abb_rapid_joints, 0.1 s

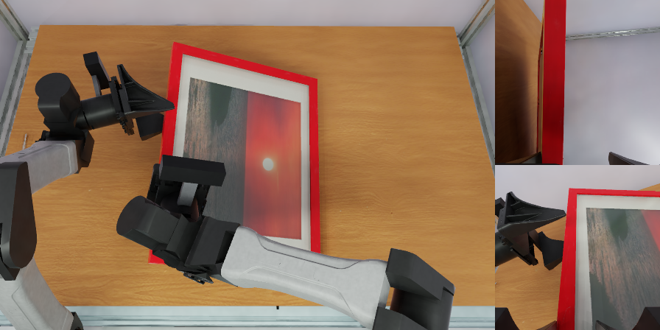R joints 70 112 88 -20 49 59, 274 132 153, 87 18 -45, 1 -94 -34, 45. L joints 1 114 60 49 73 -80, 405 139 182, 31 -95 -2, -9 -5 99, 74. Camera 18 5 843, 40 -1 -92, 0 -100 2
T_ROB_R: MoveAbsJ [69.7,112.2,88.3,-19.9,49.2,58.6], vmax, fine, tool0;
T_ROB_R: g_MoveTo 44.9;
T_ROB_L: MoveAbsJ [1.1,114.1,60.4,48.8,73.4,-79.5], vmax, fine, tool0;
T_ROB_L: g_MoveTo 74.0;

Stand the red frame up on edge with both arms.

T_ROB_R: MoveAbsJ [69.3,109.9,89.3,-21.6,48.5,58.7], vmax, fine, tool0;
T_ROB_R: g_MoveTo 46.2;
T_ROB_L: MoveAbsJ [1.1,114.6,60.7,49.2,73.9,-79.7], vmax, fine, tool0;
